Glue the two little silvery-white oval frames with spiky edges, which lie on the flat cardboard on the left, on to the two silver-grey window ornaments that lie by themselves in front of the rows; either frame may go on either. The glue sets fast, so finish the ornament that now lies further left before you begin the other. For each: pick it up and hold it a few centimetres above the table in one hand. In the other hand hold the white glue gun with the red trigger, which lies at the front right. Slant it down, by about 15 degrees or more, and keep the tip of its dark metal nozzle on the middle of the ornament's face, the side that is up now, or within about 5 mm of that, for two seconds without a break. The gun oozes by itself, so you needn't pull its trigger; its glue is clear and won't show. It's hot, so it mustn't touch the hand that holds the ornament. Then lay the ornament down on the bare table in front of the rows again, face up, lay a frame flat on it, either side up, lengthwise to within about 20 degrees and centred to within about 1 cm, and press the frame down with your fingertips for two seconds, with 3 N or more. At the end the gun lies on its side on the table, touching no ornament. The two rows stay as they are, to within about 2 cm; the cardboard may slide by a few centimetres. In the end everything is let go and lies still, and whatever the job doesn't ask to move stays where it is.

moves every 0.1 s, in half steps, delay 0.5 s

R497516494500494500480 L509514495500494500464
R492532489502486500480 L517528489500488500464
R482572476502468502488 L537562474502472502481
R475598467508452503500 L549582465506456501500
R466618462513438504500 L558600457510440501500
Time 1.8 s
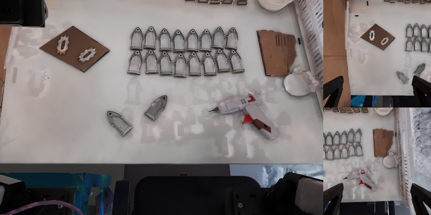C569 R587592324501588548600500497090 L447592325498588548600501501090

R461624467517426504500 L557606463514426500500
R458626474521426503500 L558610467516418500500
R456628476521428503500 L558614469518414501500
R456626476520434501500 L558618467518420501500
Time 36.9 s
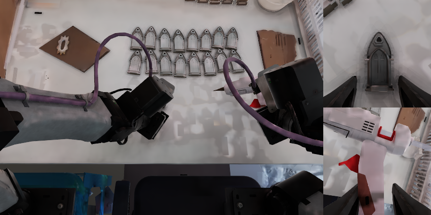C569 R570635301518586548586463535041 L502667311528587541580502440054

L500504500
hold
hold
hold
hold
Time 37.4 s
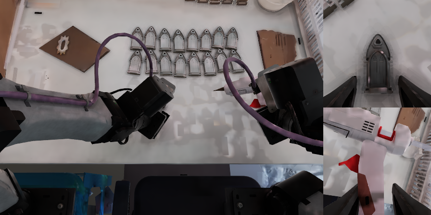C569 R570635301518586548586463535041 L503667311529586541580502440054

L500498502500500500460
L500498500500500500460
L500498500500500500465
L500498500500500500472
L502498500500500500472
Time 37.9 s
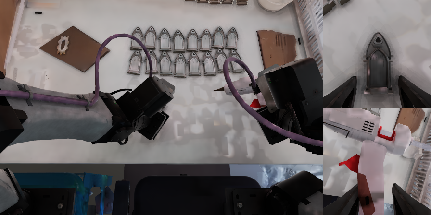C569 R570635301518586548586463535041 L503668311529587541580502440054

L500498500500500500472
L500488500
L500478498
R484498498 L499456504500514500490
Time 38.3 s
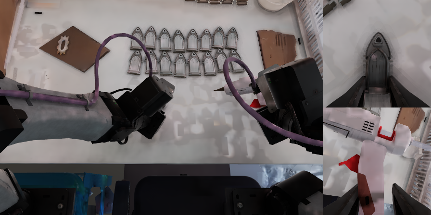C569 R570635301518586548586463535041 L502668311529587541580501440029

R469496496 L497434510500528500490
R430490492 L501428518502540498490
R402482492500506502490 L505436520503546495490
R396482497505512503490 L507460507502538498490
R413486499507520505490 L507478495500526500490
R439502499508524503490 L511480492500516498490
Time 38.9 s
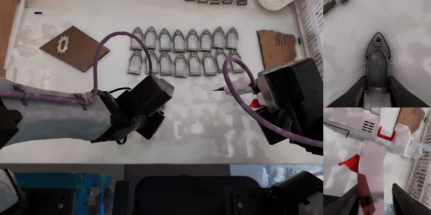C569 R569635301517586548585463536041 L501666311529588539579502438029

R450510503508520503490 L514478498501510496490
R460516504508516501490 L515476504503506493490
R463514507508512503490 L515474506505504493490
R473502512508510503490 L511478506505502493490
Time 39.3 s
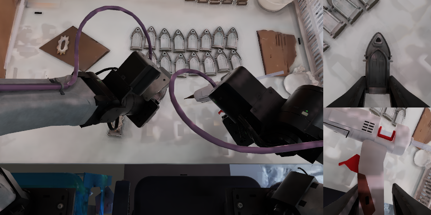C569 R551635299514588546582463544041 L500660315534587534568502427029

R484494512508508503490 L509482505
R492488511508506503490 L505492503
R497488508506506501490 L502498502
R499490508506504499490
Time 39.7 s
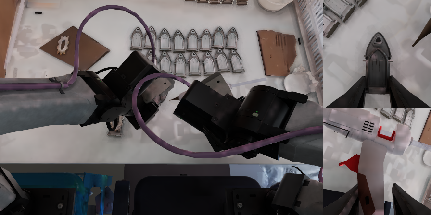C569 R543639298518587545584463540041 L500660313535588532564502423029

R499490508506504499490
R501492506
R502496502
R502498500
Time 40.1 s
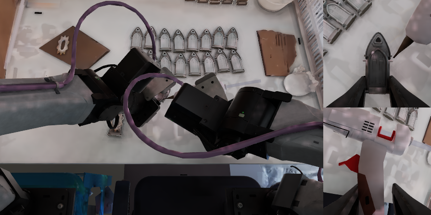C569 R541640299517587546586464537041 L501657314538587533564502423029

hold
hold
hold
hold
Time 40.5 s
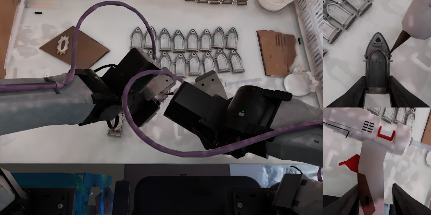C569 R540639300517586548586464535041 L501657314538587533563502423029

R496506499
R490514499
R486518500
R482520503
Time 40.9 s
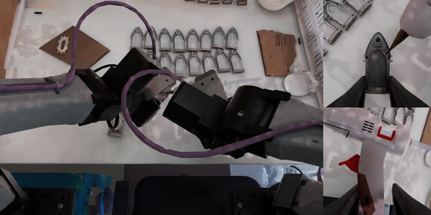C569 R540639300518586548587463534041 L501657314538586533564502423029

R482516505
R484516504
R490510503
R494508503
R498506500
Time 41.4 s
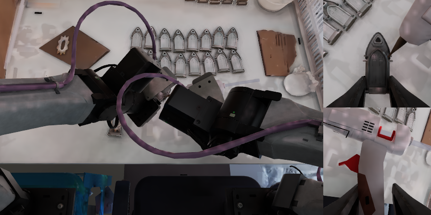C569 R540641299520586547585462535041 L502657314538586533564502423029

R498506500
R500506500
R500506500
R500506500
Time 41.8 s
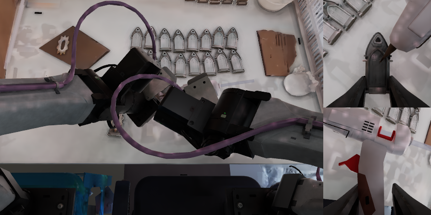C569 R537642300519586548586462534041 L501657314538586533564502423029

R502506498
R504506497
R504506497
R504506497
R504504497
R504502497
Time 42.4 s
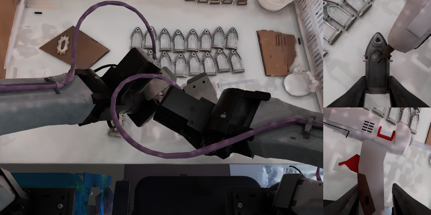C569 R537642300518586548586463534041 L501657314538586533564502423029

hold
hold
hold
hold
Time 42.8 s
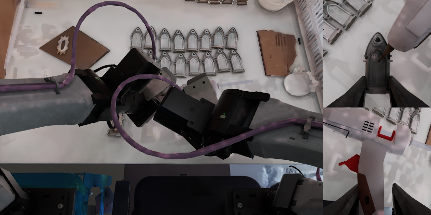C569 R537643300518586548586463534041 L501657314538586533564502423029

hold
hold
hold
hold
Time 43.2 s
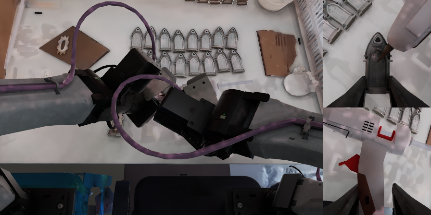C569 R537643300518586548586463534041 L501657314538586533564502423029

hold
hold
hold
hold
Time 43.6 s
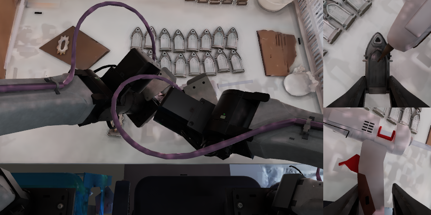C569 R537643300518586548586463534041 L501657314538586533564502423029

hold
hold
hold
hold
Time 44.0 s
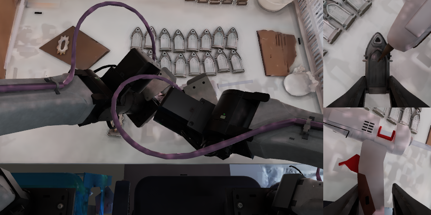C569 R537643300518586548586463534041 L501657314538586533564502423029

hold
hold
hold
hold
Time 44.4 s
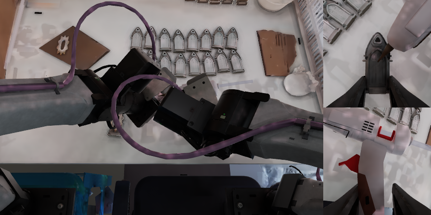C569 R537643300518586548586463534041 L501657314538586533564502423029

hold
R514490500
R530480500
R566472507 L505514491500476500490
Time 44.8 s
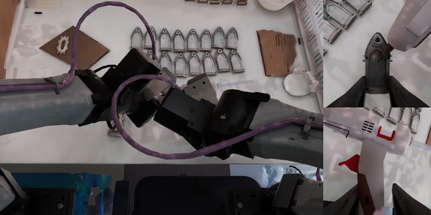C569 R537643300518586548586463534041 L501657314538586533564502423029

R593466515 L508528483500454500490
R619476523 L507546481498446500490
R625486528498492498490 L497566482496448503490
R595496527498486498490 L487562496499460504490
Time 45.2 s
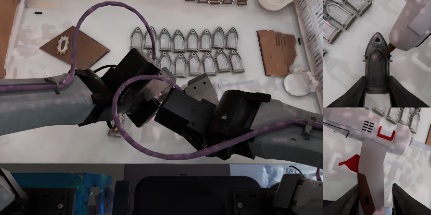C569 R538642300518586548586463534041 L501657314538586533564502423029

R556498526498480498490 L484548504500472502490
R506496527501474504490 L491526505502484502490
R482494529505478505490 L495516505502490502490
R474492528507484509490 L492514501501494504490
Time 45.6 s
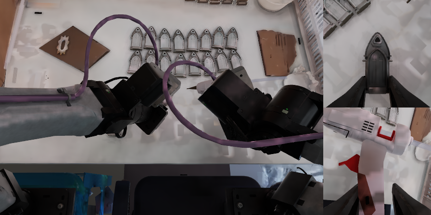C569 R557638301521586547589463528041 L505660311534586538574500433029

R476490528509490509490 L490516497501496504490
R477490526510494511490 L492516497
R479490525510496511490 L489518496499498506490
R481490523509498509490 L489516496499498506490
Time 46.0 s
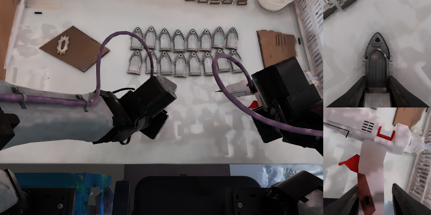C569 R571639301524587543587461531041 L504666311529586541582500443029

R486490518509498507490 L492512497
R492492513507500503490 L495506497
R495494509
R499496504
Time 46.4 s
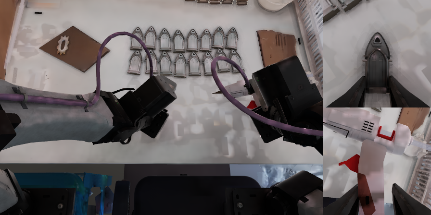C569 R569639302521587544585462536041 L504666311529586543583500444029

R500496502
R500496502
R500496502
R500496502
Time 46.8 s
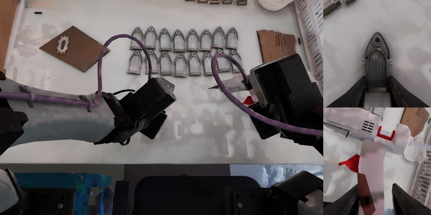C569 R568638305518586547586463535041 L503667311526587543583502445029

hold
R500496502
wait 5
R508512497499494508490 L500498500500500500526
R514524496496488517490 L500496500500500500526
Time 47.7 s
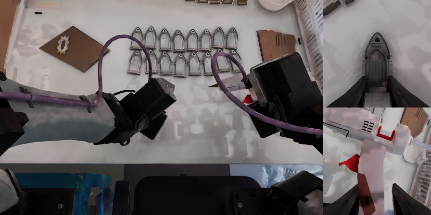C569 R567638305518586548586463535041 L503667311526587543583502445029

R527558492494468539490 L500476500500500500523
R532594485488448558490 L500458500
R518604483489434564490 L493424507496498501500
R483590496500418567490 L491390520496496499500
R451572511513422551490 L453402553480486503500
R448558516523440535490 L406438578464474513500
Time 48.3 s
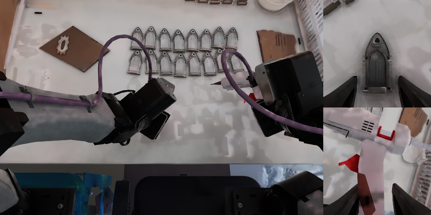C569 R570638305514587548588467533041 L502668311526587543583502445053

R452542515527460520490 L363478589447468524500
R466534513520476515490 L354500578435472528500
R471530506514484514490 L356508565431476526500
R474524500512488512490 L359502561431476524500
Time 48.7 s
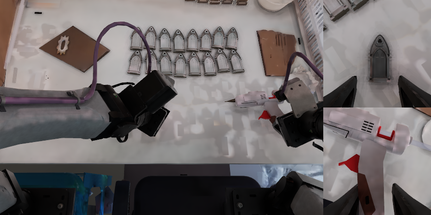C569 R582656301486593535590497544041 L501659312524588541584502446054

R473516496508490513490 L361498561447480514500
R472512490506492513490 L363496560464484505500
R474510486502494514490 L361498561476486501500
R471510482500494514490 L367500574486486498500
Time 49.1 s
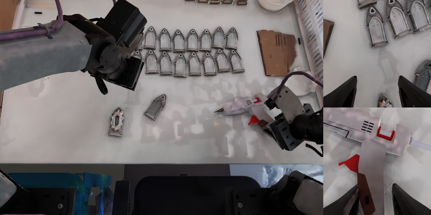C569 R579663303473589536581500559041 L482653332508596526594501467054

R471510480498494514490 L391512572492490497500
R471510480498494514490 L410524560491492495500
R473508480498496512490 L451536527491498495500
R480506485497496510490 L481542509493502495500
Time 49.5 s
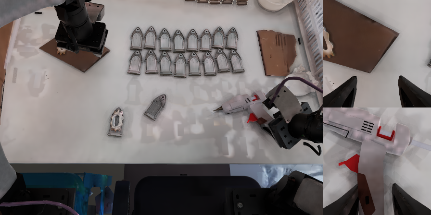C569 R579665306473588540579497561041 L458655349498600506599503483054

R489502492499498506490 L501526496497504494500
R495500495 L506512497499504494500
R495500497 L506504497499504496500
L506500499
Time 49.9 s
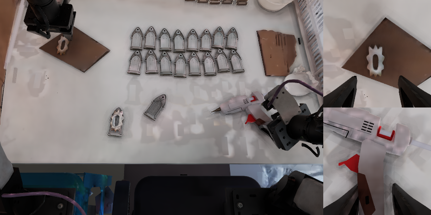C569 R578665305470587540579499562041 L439659361496600503600504493054

L506500497
L503500495
L503500495
L503500495
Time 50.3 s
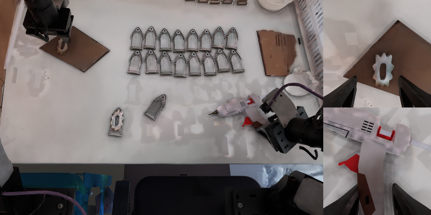C569 R576666303467586539578501563040 L438663362497600501600504493054

L501500496
L501500496
L499500496
hold
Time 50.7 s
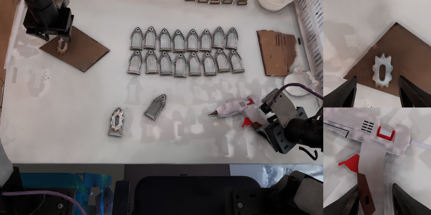C569 R576666303467586539578502563040 L438663362497600502600503492054

hold
hold
hold
hold
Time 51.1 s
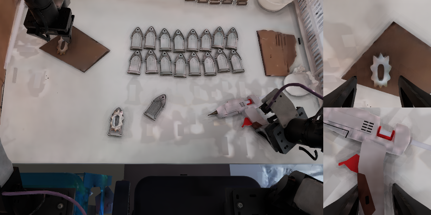C569 R576666303467586539578502563040 L438663362498600502600502491054

L504508497
L507518493
L505526493
L504528497
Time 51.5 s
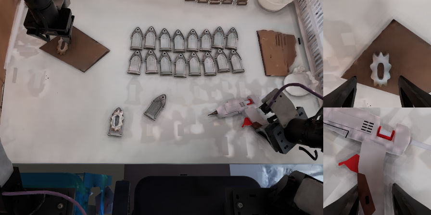C569 R576666303467586539578502563040 L438663361498600501600502491054

L503524506
L503522508
L503518506
L503512506
L503508506
L503508506
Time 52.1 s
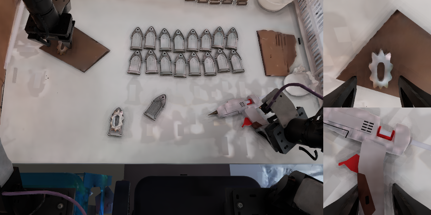C569 R576666303467586539578502562040 L438666360498600499600502491054

L505508505
L505508505
L503508504
L503506504
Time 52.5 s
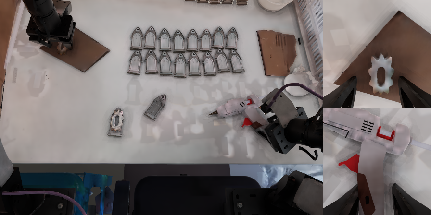C569 R576666303467586539578502562040 L438668360498600500600502491054

L502506500
R500500500500500500530 L502506500500500500460
R500500500500500500530 L502506500500500500460
R500500500500500500527 L500506500500500500465
L500506498498500500471
L500506498498500500471
L500506498498500500471
R502488500 L500490498
R502474500 L500474498
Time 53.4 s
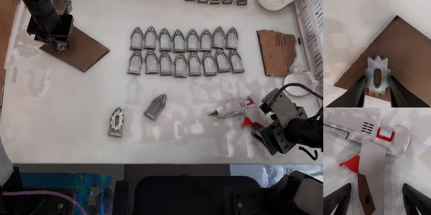C569 R575666303466586539578502563068 L439668361499600501600501491030

R506438501 L507442493498502500490
R508408503 L516410486498504500490
R528388510 L557408461500516500490
R542388510490498503500 L592412440506526499490
R554402508487496506500 L621420418508534499490
R556412510487494506500 L628430409508534499490
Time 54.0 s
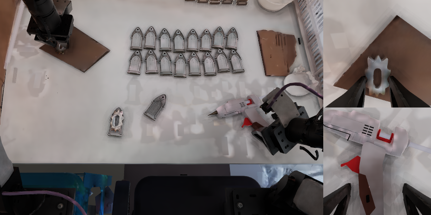C569 R576664304467585540578501563069 L439667360499600501600501491030

R539436502489492506500 L625442417510534499490
R522454497491490505500 L622450422510532497490
R502480488491490507500 L622454424510526497490
R494492487493492505500 L622456424509520495490
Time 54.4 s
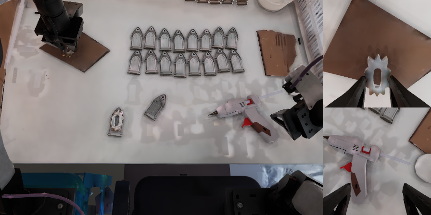C569 R583645309470584545580496560069 L449662353498600497598501481030

R492496489495494505500 L624458421509516495490
R495496493 L626460419509516493490
R497494496 L609470430509512493490
R498494498 L593480444509508493490
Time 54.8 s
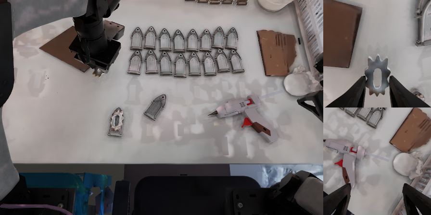C569 R592635313470585542580498560069 L471659336497600497591501459030

R500496500 L555494474507500493490
L526510496505496495490
L507510507503494495490
L499502506
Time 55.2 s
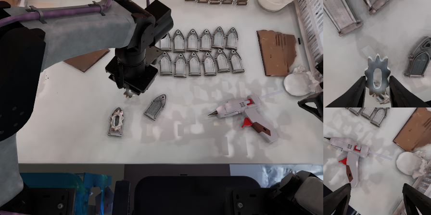C569 R591634311467586540579501562069 L492659321496600498583502445030

L501488508
L501482510
L501482508
L499482506
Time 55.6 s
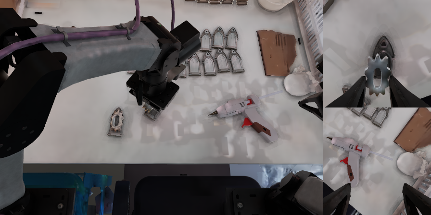C569 R591634311466586539578502563069 L502660314499600500581501442030

L499482506
L499482506
L499482506
L501482504
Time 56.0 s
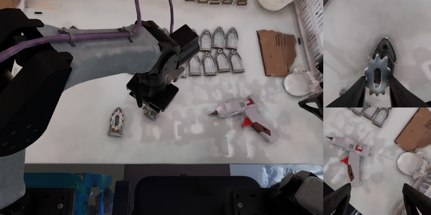C569 R591634311466586539578502563069 L502662314499600500582501442030

L505484503
L505486503
L505490503
L505496503
hold
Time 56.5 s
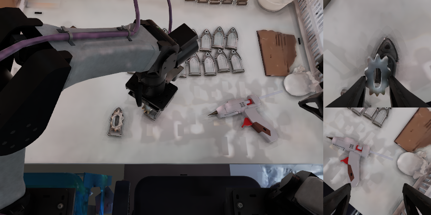C569 R591634311466586539578502563069 L501662315498600500582501443030

hold
hold
hold
L510506499500496502506
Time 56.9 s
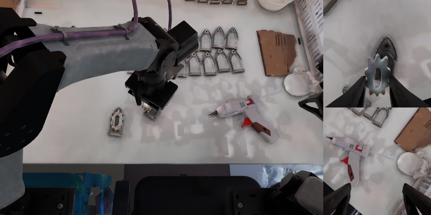C569 R591634311466586539578502563069 L501660315499600501582501443030

L522512497500494502500
L523522495500494502500
L517540491498496502500
L506550489495498505500
L501550492495498505500
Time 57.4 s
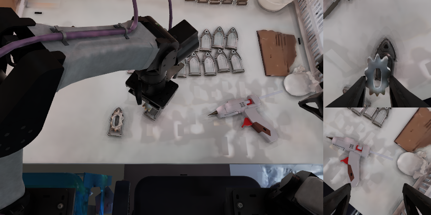C569 R591634311466586539578502563069 L502660315500600501582501443030

L499542492497500505500
L497536490497500505500
L494534489497500507500
L492534487495502507500
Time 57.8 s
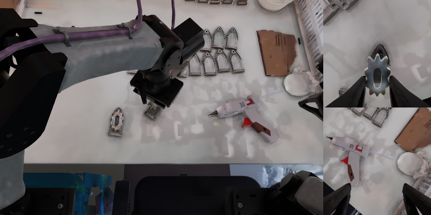C569 R591634311466586539578502563069 L505659316502600503584500446030

L492534487495502507500
L492534487495502507500
L492530487495502507500
L495520491497502505500
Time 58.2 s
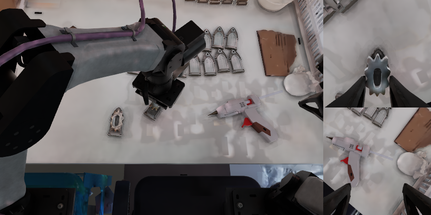C569 R591634311466586539578502563069 L506661317502600503585500447030

L499506496
L500500500
hold
hold
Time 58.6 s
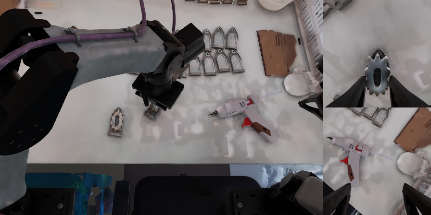C569 R591634311466586539578502563069 L505663316501600502585500447030

hold
hold
L500496500500500500517
L500494500500500500517
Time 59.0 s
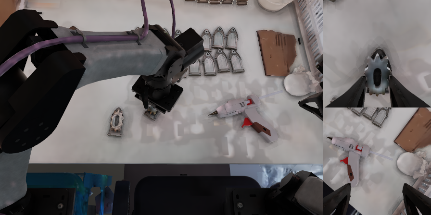C569 R591634311466586539578502563069 L505665315500600501584501446030

L500478500500500500511
L500464500
L500454502
L505446505
L509448507503500495466
